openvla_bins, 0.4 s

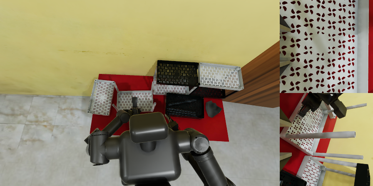R 180 191 1105, -47 -60 64, 85 -50 16, 47. L -37 148 1284, 1 -7 100, 100 -2 -1, 51. Camera 1290, -1 -31 -95

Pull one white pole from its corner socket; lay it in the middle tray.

114 138 135 133 124 125 109 128 144 123 128 128 128 120
